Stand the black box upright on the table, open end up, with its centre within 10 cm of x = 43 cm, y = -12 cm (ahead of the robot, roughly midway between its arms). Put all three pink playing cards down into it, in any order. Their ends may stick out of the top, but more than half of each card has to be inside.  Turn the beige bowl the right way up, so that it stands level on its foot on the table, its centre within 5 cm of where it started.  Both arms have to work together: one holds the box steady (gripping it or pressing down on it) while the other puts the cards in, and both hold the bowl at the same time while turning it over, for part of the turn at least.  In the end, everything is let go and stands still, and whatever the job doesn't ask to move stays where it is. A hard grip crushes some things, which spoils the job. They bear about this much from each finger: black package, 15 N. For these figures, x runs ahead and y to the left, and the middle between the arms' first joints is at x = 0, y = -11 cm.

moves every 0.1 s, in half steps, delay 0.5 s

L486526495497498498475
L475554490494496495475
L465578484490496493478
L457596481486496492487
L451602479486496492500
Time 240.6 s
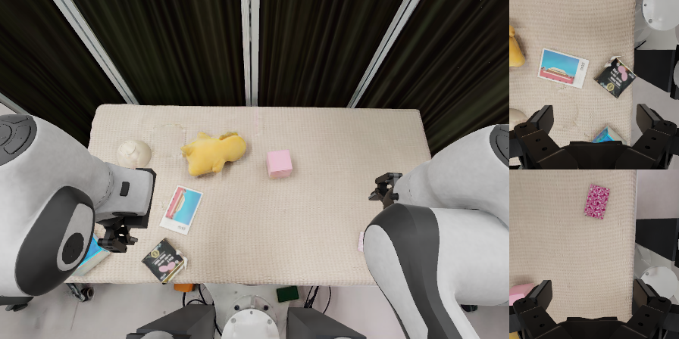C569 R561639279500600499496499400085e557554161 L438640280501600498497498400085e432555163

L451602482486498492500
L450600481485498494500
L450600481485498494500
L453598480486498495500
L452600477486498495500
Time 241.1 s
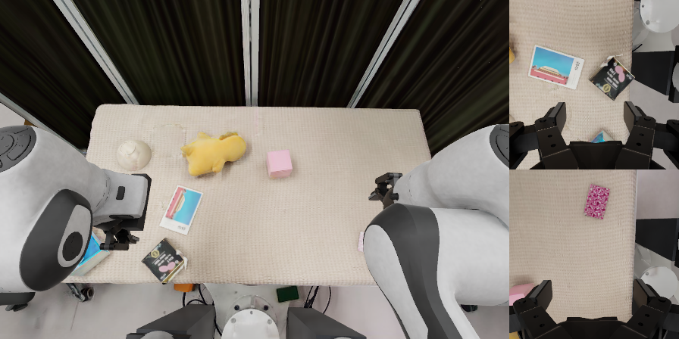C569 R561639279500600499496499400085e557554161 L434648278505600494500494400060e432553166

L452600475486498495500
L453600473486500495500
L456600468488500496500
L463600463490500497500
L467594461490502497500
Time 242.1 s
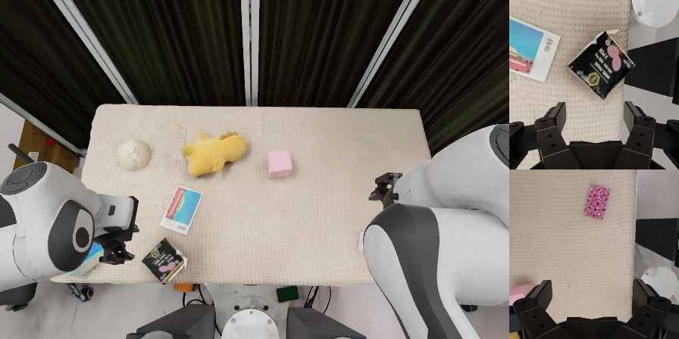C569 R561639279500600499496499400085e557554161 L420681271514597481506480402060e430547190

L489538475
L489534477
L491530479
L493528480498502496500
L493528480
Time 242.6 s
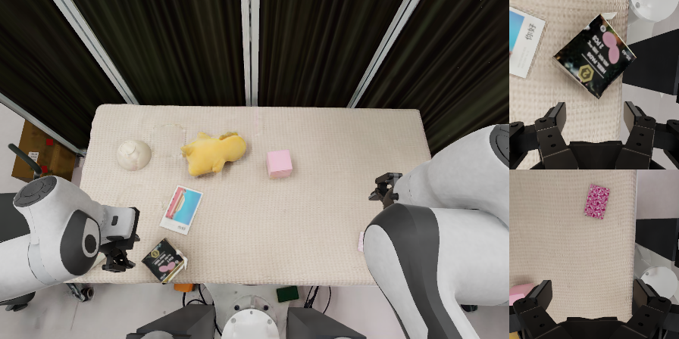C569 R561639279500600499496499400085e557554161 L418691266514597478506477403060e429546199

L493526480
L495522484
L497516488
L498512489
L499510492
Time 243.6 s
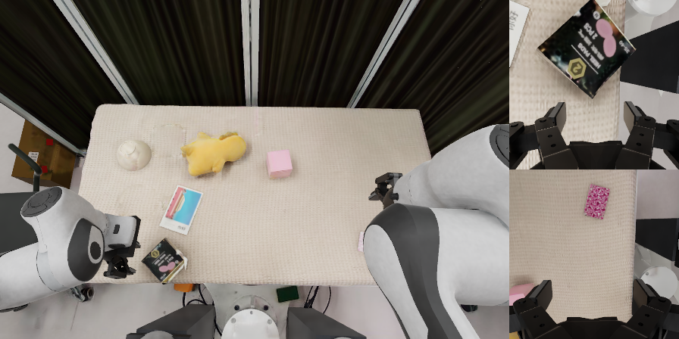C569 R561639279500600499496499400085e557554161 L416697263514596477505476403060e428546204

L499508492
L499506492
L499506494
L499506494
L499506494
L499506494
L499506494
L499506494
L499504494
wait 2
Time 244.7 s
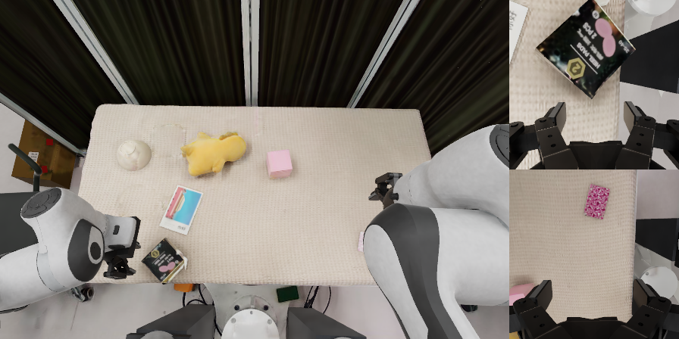C569 R561639279500600499496499400085e557554161 L416697263514596477504476403060e428546205

hold
hold
L504516501
L506534502
L510550500
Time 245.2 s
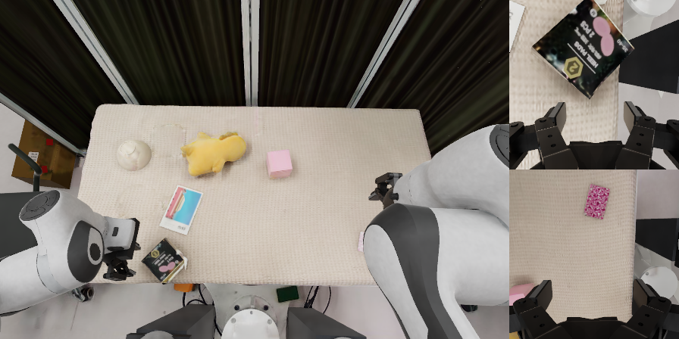C569 R561639279500600499496499400085e557554161 L416698262515596477504476403060e428547206

L513560499
L522556501
L528550503
L535534506
L540522510
L548512513
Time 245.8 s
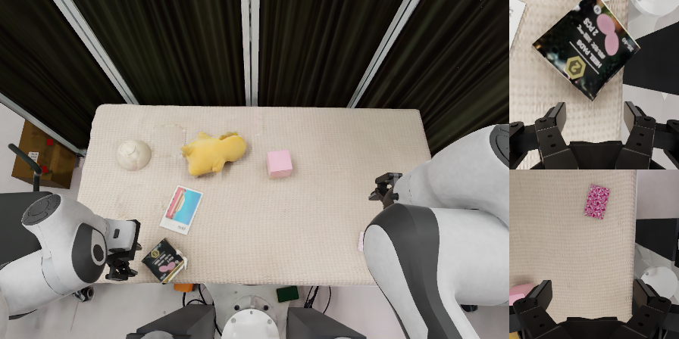C569 R561639279500600499496499400085e557554161 L416702262516596479505477403060e428547210

L553504512
L566502511
L577500509
L592500510
L602500510
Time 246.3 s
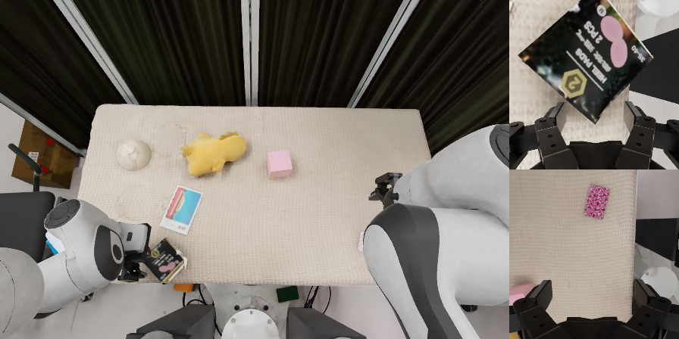C569 R561639279500600499496499400085e557554161 L420709261516596477505476403060e429549220

L607500516500496503500
L608500522502496504500
L605500532505496504500
L603500543506496505500
L601502552508496503500
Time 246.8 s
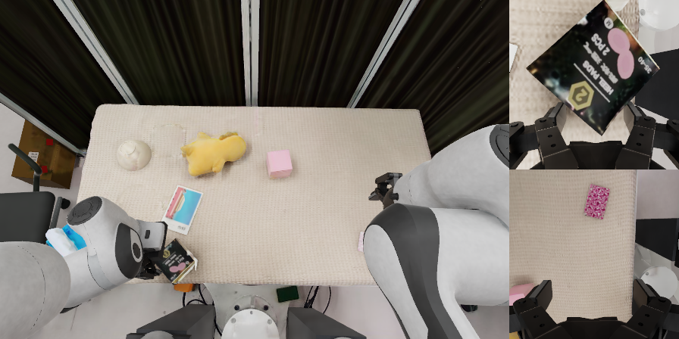C569 R561639279500600499496499400085e557554161 L432710263516596477503476403060e432549221

L599502558508496503500
L595504557508496503500
L587506551506496502500
L577506544506496502500
L556506531
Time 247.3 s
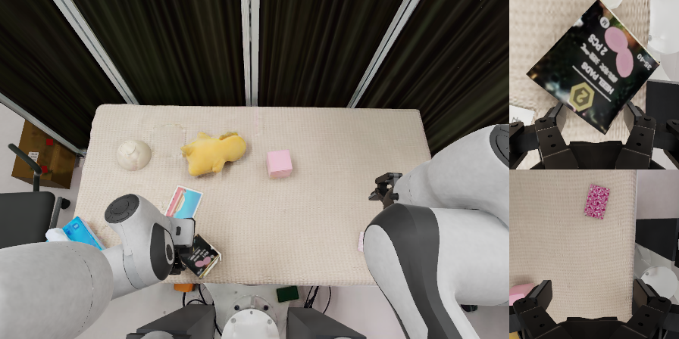C569 R561639279500600499496499400085e557554161 L449709267515597481503480402060e438549222

L550506527
L546504521502496501500
L546502521
L547502520
L546502519503496500500
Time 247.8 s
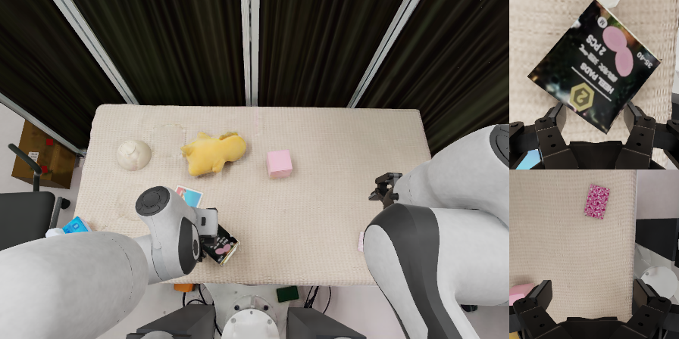C569 R561639279500600499496499400085e557554161 L463709276514598487503487401060e443551226

L543502519
L541502515
L541502515
L538502513
L535502510
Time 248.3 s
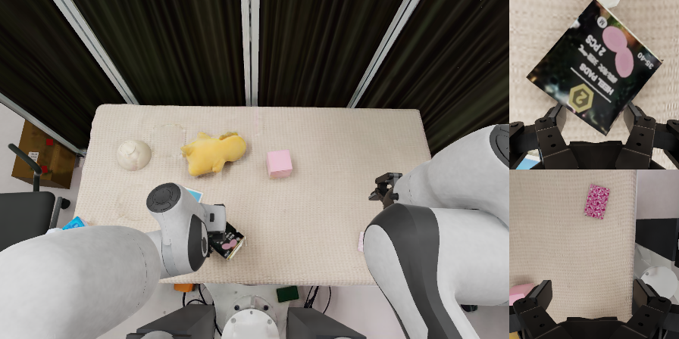C569 R561639279500600499496499400085e557554161 L467709279514598489503488401060e445552228

L530502507
L526500504
L522500504
L515500503
L507500500
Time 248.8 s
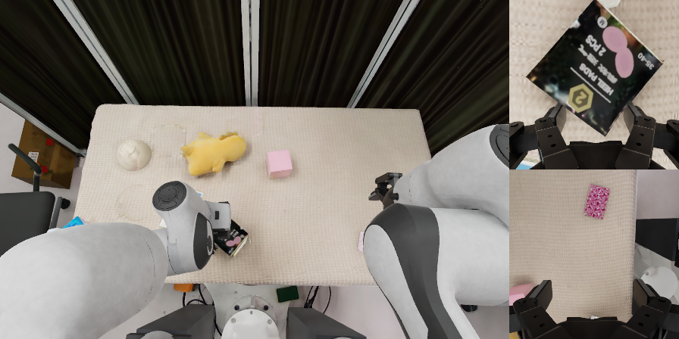C569 R561639279500600499496499400085e557554161 L469710280515598490503490401060e446552229

L504500501
L504500501
L504498501
L504498501
L504498501
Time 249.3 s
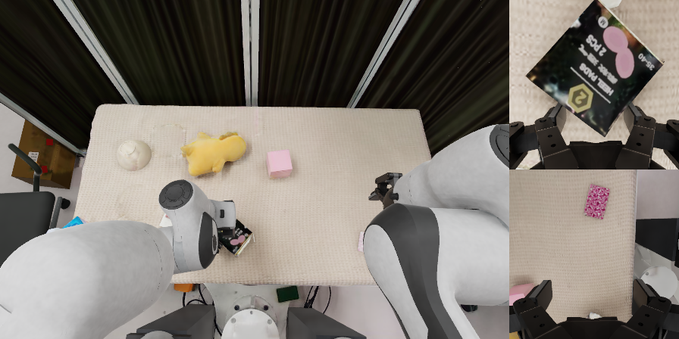C569 R561639279500600499496499400085e557554161 L472710281515598490504489401060e447553229

L504498501
L504498501
L504498501
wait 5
R478520499502486501487 L490496497
R457542498503474500487 L482492497
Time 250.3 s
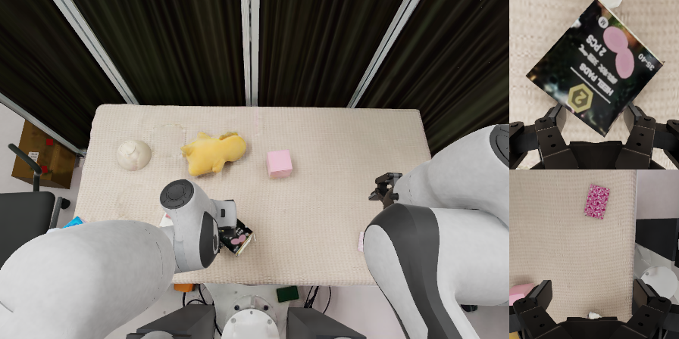C569 R561639279500600499496499400085e557554161 L473710281515598490505489401060e447553229

R447552498504468501491 L477490498
R435566497504464501500 L460470500501500496500
R431572496503460502500 L444448501501500488500
R435566497503462502500 L440438504502502487500
R432570498503460502500 L430422504504504481500
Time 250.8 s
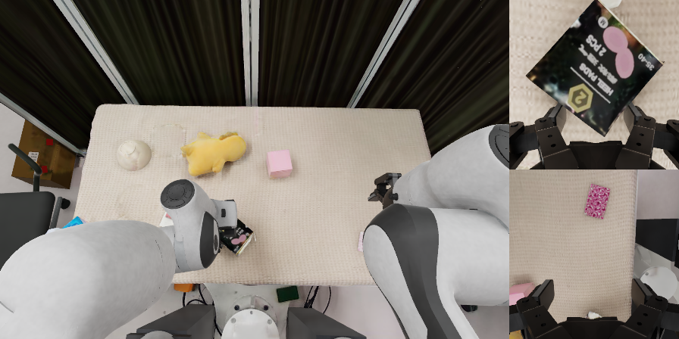C569 R559640279500600500500500400072e558554161 L473710281515598490505489401060e446552229

R431572499503460502500 L430414501504504478500
R437568498503462502500 L436420496504504478500
R434570499503462502500 L433424500506504472500
R431572499503460502500 L430428504506504468500
R437568498503462502500 L433438503508504466500
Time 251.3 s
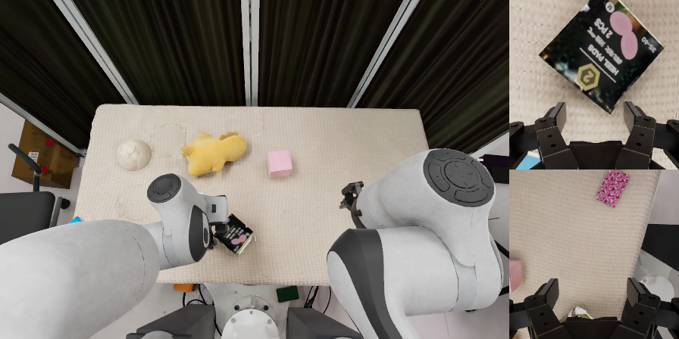C569 R549650278500600503521502402072e561553162 L467706283517598490506489401060e443551226

R432572498502460501500 L432444512508502461500
R430574498502458501500 L435448522509502457500
R435568497502462501500 L444454526510504460500
R434572496502460501500 L439458532509504457500
R429574495503458500500 L436460537510504455500
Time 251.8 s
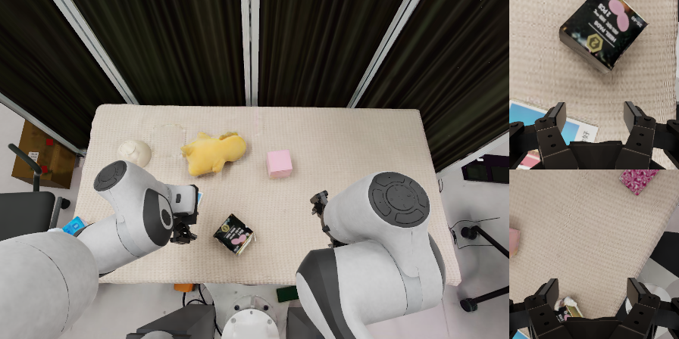C569 R537661278499600507546506411072e563551168 L453693286531594490503488401060e435548215

R441564496503464500500 L445472534508502461500
R440566491501462498500 L439476540510502460500
R440566491501458498500 L437478543509502457500
R451556492501464498500 L446482540510502463500
R449556488502460497500 L435480544510502460500
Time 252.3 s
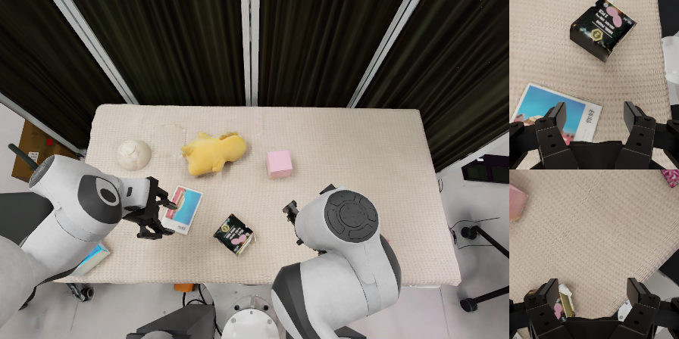C569 R526670278498600509564508424072e562548177 L442686289550586491501489401060e430547214

R449556488505456496500 L433478548512502457500
R455548490505462496500 L443480545511502461500
R456550485504460495500 L433480548512500459500
R456550483504456495500 L429478550515500456500
R462544484504462495500 L441480546514500461500
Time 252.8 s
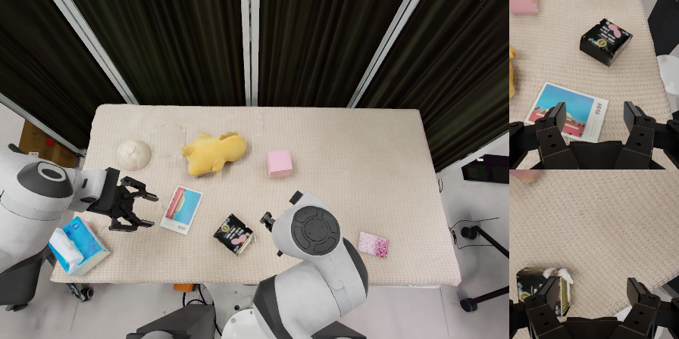C569 R515680276497599511581509442072e558546188 L429680293568572492499491400060e425550223

R459544482504460495500 L431480551515500459500
R458542479504458495500 L427476553516500457500
R463536483504464495500 L436478550516498462500
R461538479504458495500 L453488540514498473500
R458540477506454495500 L475496531515498483500
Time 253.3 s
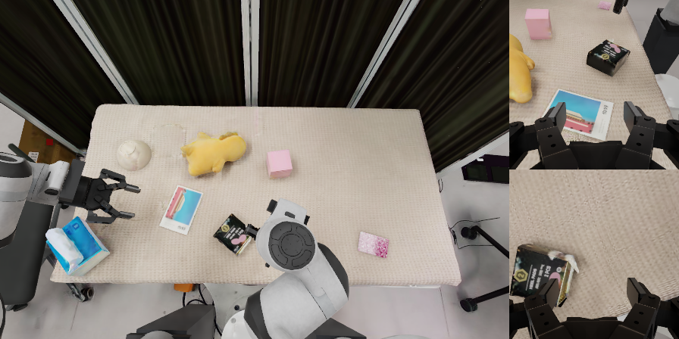C569 R508686274496599514592509462072e554546196 L418676298582557493497492400060e419556235

R467532484504464495500 L492494524513500489500
R467534484502468497500 L502490521514500491500
R468532486502470497500 L500488520513498492500
R467530488502470497500 L500488517515498493500
R473526490500480500500 L498488516513496492500
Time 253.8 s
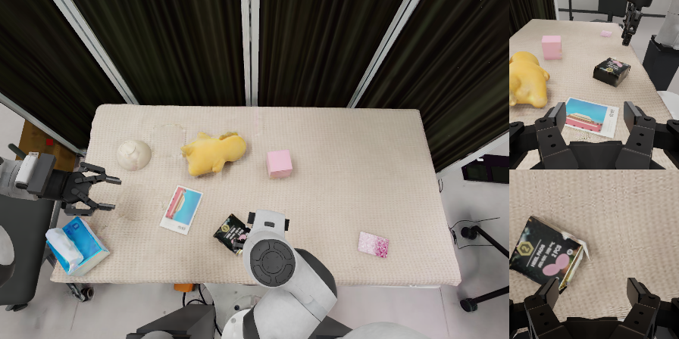C569 R501691271496598517599506486072e551547201 L407673303591541494497494400060e411565246

R474526491500484500500 L498488516513496492500
R476524492500486500500 L498488516513496492500
R476522492500486500500 L498488516513496492500
R476522492498486499500 L498490516513496492500
R476522492498486499500 L498492513512498494500
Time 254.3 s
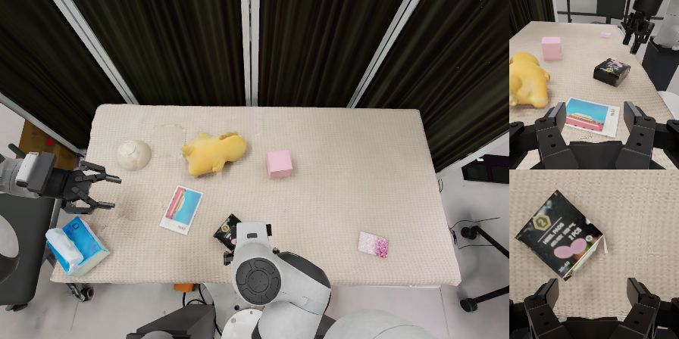C569 R495695267496598520599502511072e548547206 L407674303591540493495494400060e410566248

R476522492498486499500 L497496508508498496500
R480520493497490500500 L498498506507500498500
R486518495497494500500 L499498504
R488514496 L499498504
R491512499 L499498504
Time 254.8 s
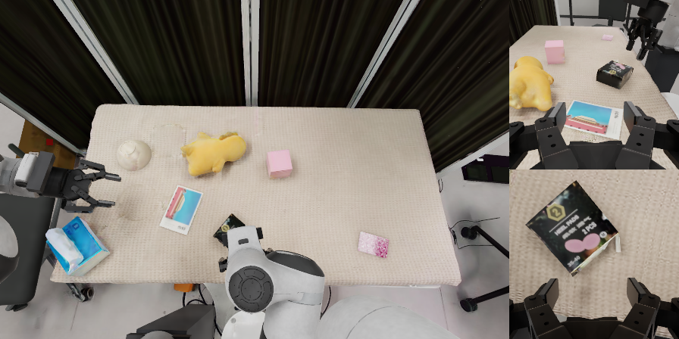C569 R492697266496598522598500521072e547548210 L407672305592538496496497400060e410566248

R492512497 L499498504
R492512497 L499498504
R492512497 L499498504
R494512498
R494510498
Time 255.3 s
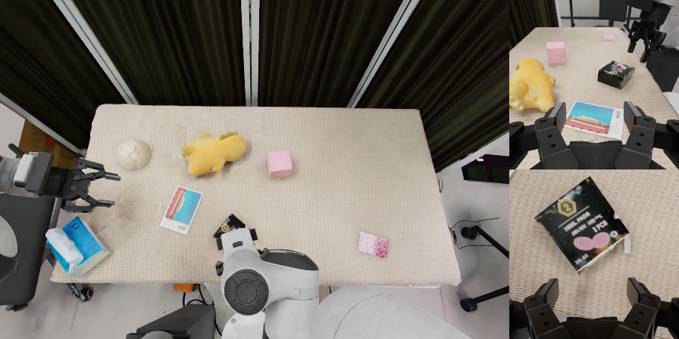C569 R491698265495597522597499526072e546549212 L407672305592538496496498400060e410566248

R494510498
R494510498
R494510498
R494510498
R494510498
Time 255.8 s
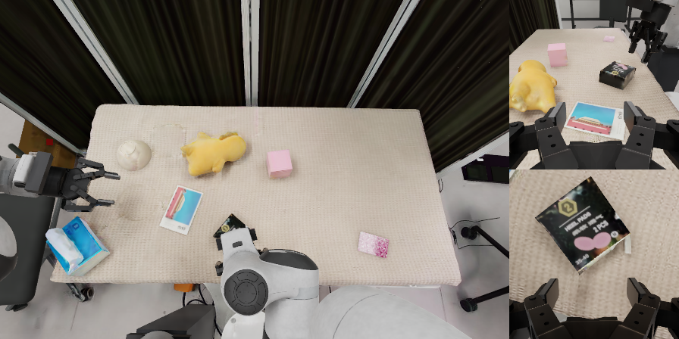C569 R491698265495597522596499526072e546549213 L407672305593538497496500400060e409567248

R496508499
R497506500
hold
hold
hold
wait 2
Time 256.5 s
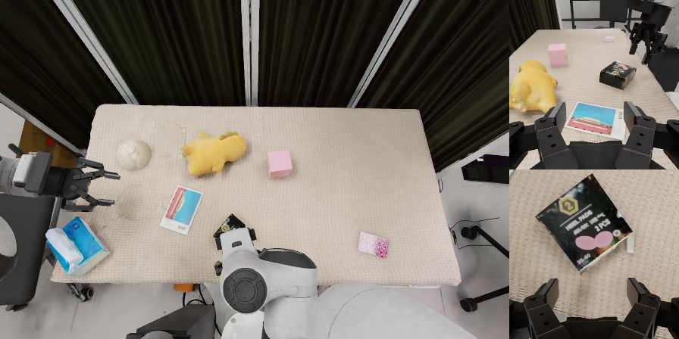C569 R490699265495598521597499526072e545549214 L407672305593537497496500400060e409567248

hold
hold
R490520507
R481542513
R474560518
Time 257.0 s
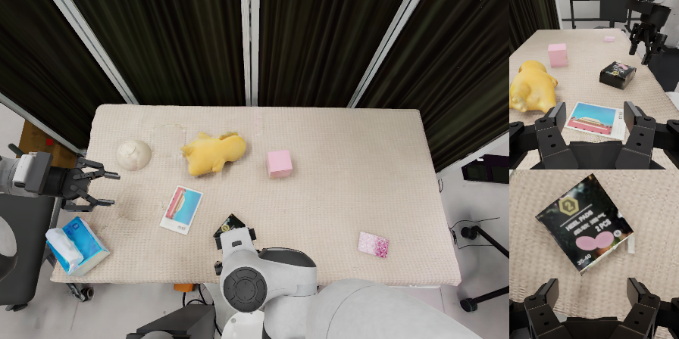C569 R490700265495598521597499526072e545550215 L407672305593537497496500400060e409567248

R472572524
R472568524
R471560523
R470540525507500500500
R470524528518500503500
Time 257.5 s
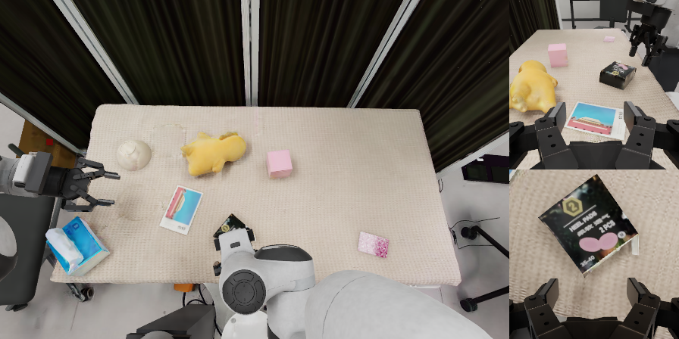C569 R489701265494597522596500527072e544551218 L407672305593537497496500400060e409567248

R474510528531500505500
R480502527540502507500
R482498529547502510500
R480494527552502511500
R477492525552502513500
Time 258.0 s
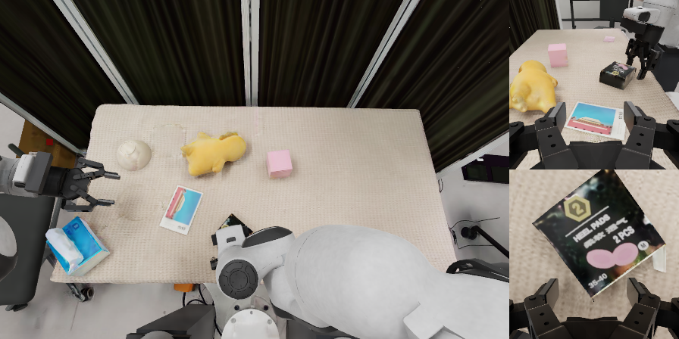C569 R484712268492597522596502526072e539558232 L407672305593537497496500400060e409567248

R477490521552502513500
R483490517551502512500
R487490515551502512500
R484476518546500511500
R482466521543500509500
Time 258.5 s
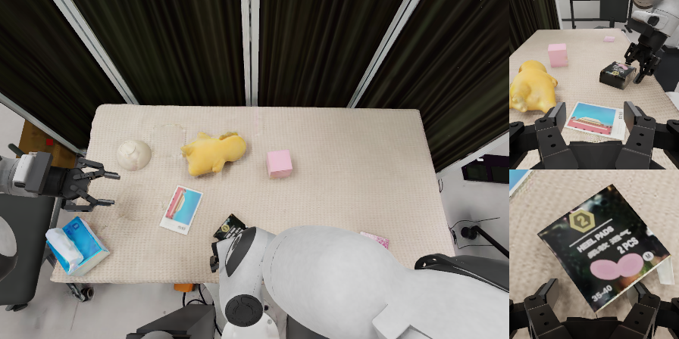C569 R483713272488589543596500527072e534559232 L407672305593537497496500400060e409567248

R473446530531500505500
R463432537520500503500
R454426546509500501500
R448420554502502497500
R453432547484500491500
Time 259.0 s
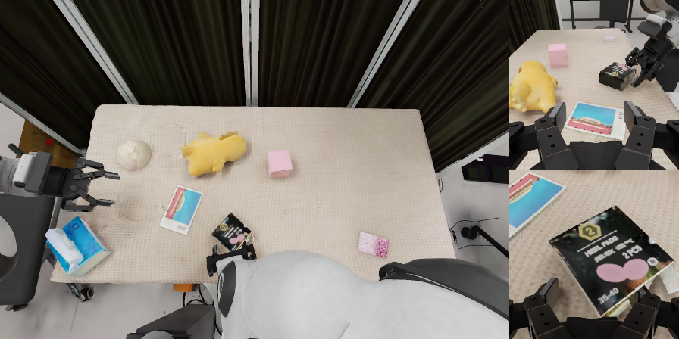C569 R479712275481571568597501526072e530560231 L407672305593537497496500400060e409567248

R462446542469500485500
R466460540460500483500
R466470540456498483500
R476478529469496488500
R479488519472486487500
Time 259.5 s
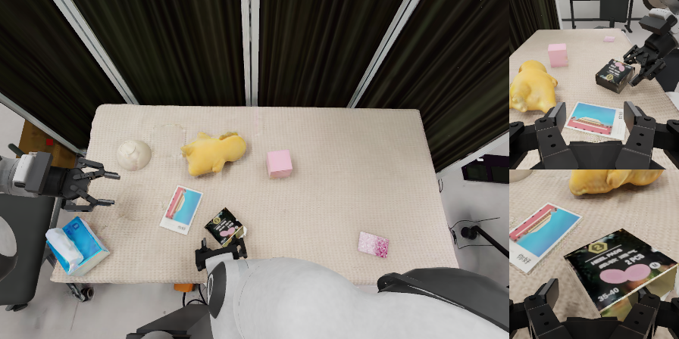C569 R470704281479569570597503526072e531559229 L407672305593537497496500400060e409567248

R482498507470476483500
R482504501466466482500
R479502505466460482500
R482502507469460485500
R486502505477464488500
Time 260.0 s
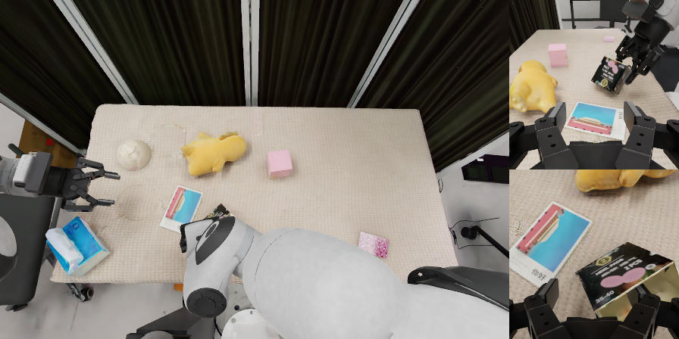C569 R464699286485584552597502525072e534558230 L407672305593537497496500400060e409567248

R484502501475462487500
R486502499475458484500
R486504499473454480500
R488506503474452478500
R489510502472450477500
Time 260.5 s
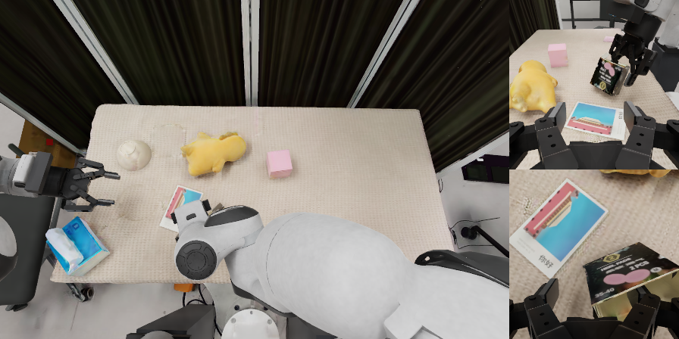C569 R462699287486594532592500540072e536559234 L407672305593537497496500400060e409567248

R487512501472450477500
R487514498471450476500
R488514496477462483500
R490512490483476490500
R495510486488486493500
